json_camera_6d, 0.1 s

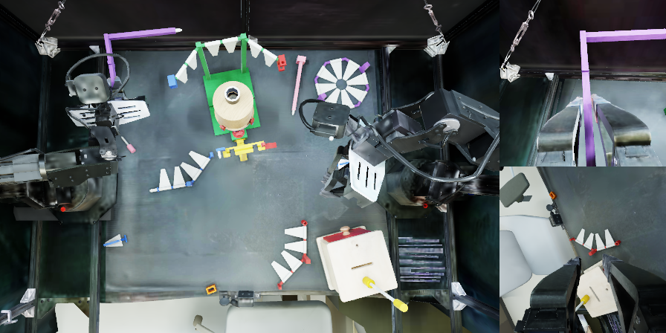R 138 35 519, -46 45 77, 34 -71 62, 22. L -310 -193 655, -19 -84 50, 98 -16 11, 8. Camera 857, 2 -9 -100
{"right": {"position": [0.138, 0.035, 0.519], "rotation": [-0.822, -0.541, -0.177, 0.337, -0.713, 0.615], "gripper": 0.022}, "left": {"position": [-0.310, -0.193, 0.655], "rotation": [0.016, -0.514, -0.858, 0.981, -0.156, 0.112], "gripper": 0.008}}

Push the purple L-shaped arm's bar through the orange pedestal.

{"right": {"position": [0.132, 0.035, 0.511], "rotation": [-0.814, -0.563, -0.144, 0.350, -0.672, 0.652], "gripper": 0.022}, "left": {"position": [-0.285, -0.193, 0.644], "rotation": [0.052, -0.467, -0.883, 0.989, -0.099, 0.110], "gripper": 0.000}}
